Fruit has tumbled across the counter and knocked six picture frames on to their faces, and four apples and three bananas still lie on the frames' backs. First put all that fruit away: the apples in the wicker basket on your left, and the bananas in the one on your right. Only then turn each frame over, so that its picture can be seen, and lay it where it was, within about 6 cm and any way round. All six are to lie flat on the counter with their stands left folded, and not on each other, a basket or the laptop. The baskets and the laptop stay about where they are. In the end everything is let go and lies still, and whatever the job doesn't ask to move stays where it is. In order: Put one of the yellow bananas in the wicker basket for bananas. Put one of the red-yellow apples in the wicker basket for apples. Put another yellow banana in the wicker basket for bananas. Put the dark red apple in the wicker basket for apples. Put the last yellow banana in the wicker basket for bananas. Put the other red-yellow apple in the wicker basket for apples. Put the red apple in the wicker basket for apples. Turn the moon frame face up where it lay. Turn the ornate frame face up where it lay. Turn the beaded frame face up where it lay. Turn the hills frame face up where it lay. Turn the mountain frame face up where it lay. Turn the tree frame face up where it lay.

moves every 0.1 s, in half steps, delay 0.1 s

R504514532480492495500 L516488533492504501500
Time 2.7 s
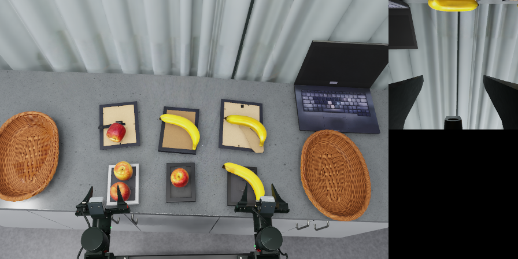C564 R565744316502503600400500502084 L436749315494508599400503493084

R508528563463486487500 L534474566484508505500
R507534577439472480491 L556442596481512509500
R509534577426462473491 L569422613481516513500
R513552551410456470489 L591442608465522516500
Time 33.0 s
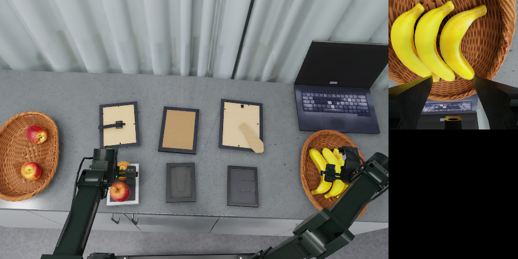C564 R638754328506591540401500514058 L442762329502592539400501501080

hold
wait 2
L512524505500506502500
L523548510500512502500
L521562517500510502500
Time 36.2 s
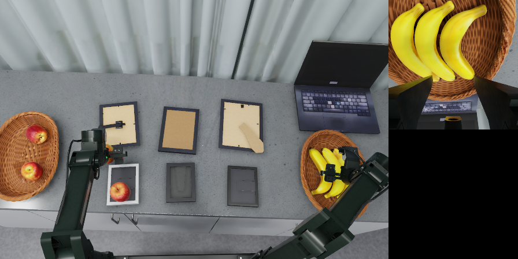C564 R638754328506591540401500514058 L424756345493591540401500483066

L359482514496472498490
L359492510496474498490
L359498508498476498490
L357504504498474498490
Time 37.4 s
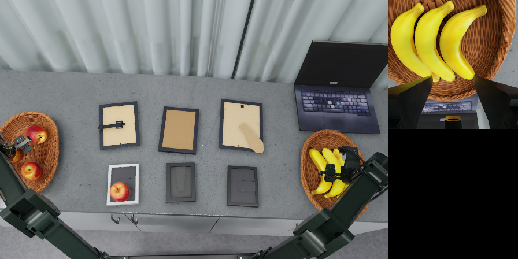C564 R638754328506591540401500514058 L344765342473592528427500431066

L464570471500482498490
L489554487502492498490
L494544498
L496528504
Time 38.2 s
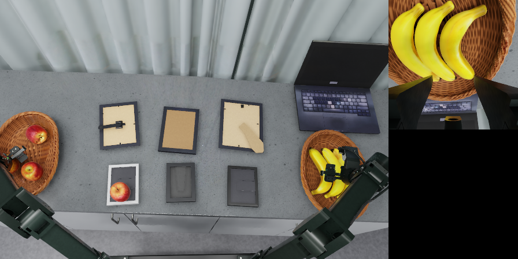C564 R638754328506591540401500514058 L339775339470592527433500426076

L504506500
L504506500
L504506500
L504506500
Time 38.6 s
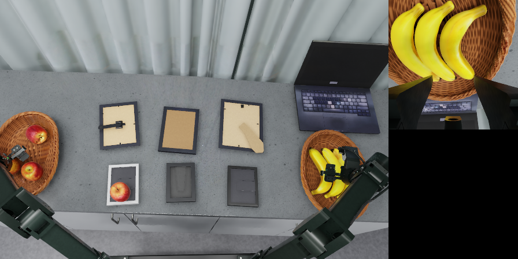C564 R638754328506591540401500514058 L339775339470592526433500426079

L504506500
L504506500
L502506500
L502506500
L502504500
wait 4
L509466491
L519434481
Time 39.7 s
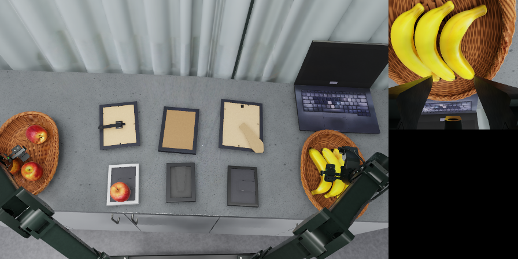C564 R638754328506591540401500514058 L340776338471592526433500426079

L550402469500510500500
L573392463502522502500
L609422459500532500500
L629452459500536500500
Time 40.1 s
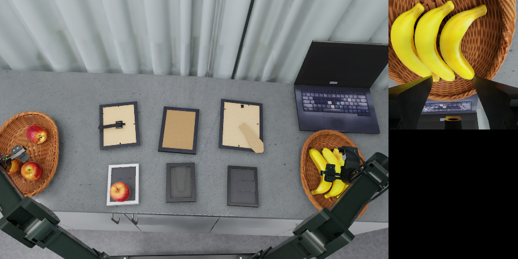C564 R638754328506591540401500514058 L352758331474592529426500432079

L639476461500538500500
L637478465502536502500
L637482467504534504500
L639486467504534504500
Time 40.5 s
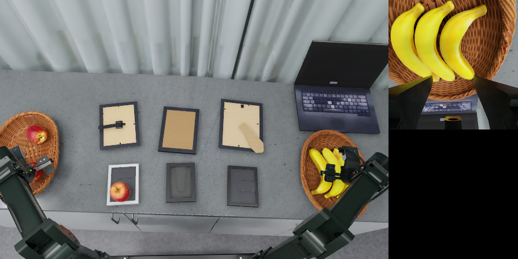C564 R638754328506591540401500514058 L380755323482593533413501450079

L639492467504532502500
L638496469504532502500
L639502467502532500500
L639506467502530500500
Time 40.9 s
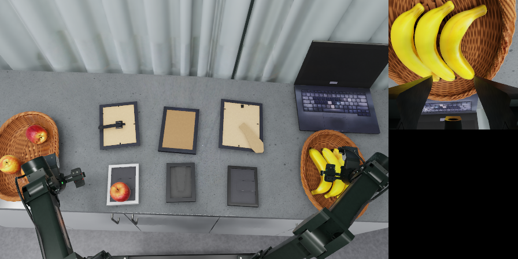C564 R638754328506591540401500514058 L407756317489592537404501471079

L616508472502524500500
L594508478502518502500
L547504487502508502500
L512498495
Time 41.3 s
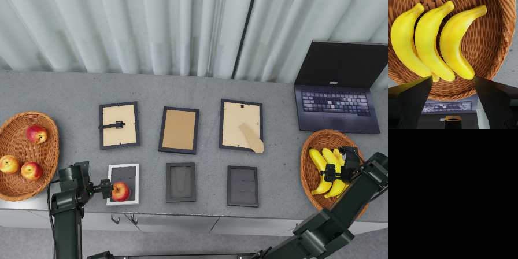C564 R638754328506591540401500514058 L426758313496592538401502485079

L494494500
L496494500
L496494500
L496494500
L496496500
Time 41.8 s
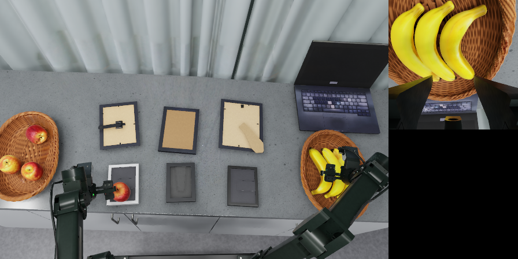C564 R638754328506591540401500514058 L426758313495592539401501485079

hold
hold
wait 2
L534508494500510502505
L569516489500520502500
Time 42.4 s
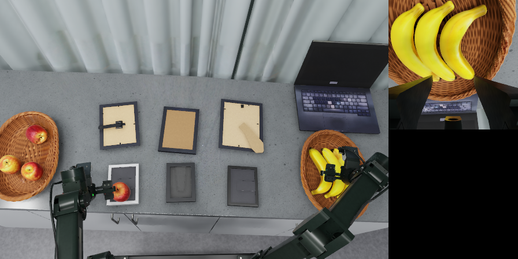C564 R638754328506591540401500514058 L427758312495592539401500486080

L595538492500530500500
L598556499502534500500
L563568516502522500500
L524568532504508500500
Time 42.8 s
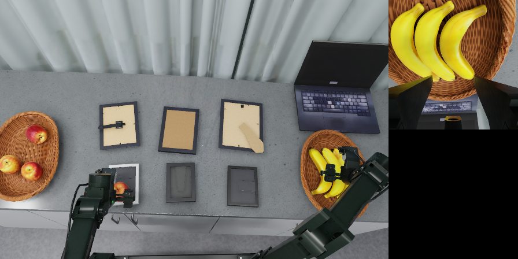C564 R638754328506591540401500514058 L444768311503592538400500507083

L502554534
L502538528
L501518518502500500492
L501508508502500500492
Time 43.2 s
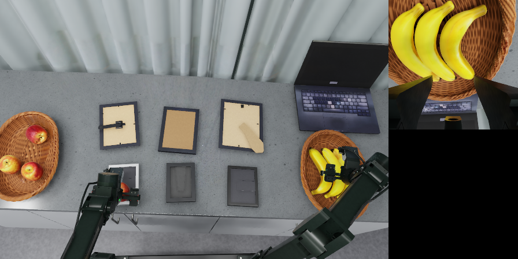C564 R638754328506591540401500514058 L444776315502592539400500506080

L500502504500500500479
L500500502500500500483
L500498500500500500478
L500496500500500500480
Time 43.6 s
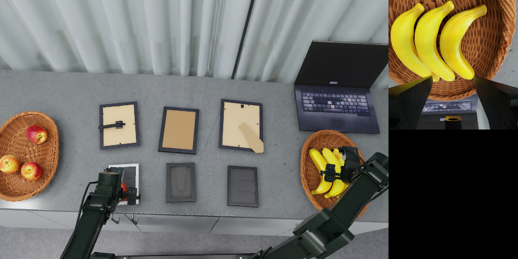C564 R638754328506591540401500514058 L444777316502592540400500506067

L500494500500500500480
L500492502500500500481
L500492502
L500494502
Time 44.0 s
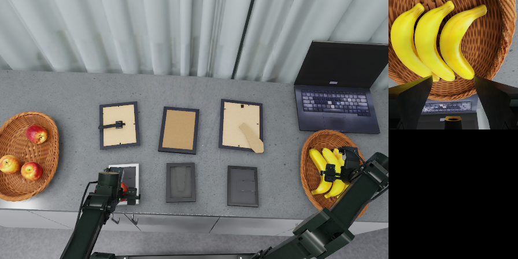C564 R638754328506591540401500514058 L444776316502592540400500506067

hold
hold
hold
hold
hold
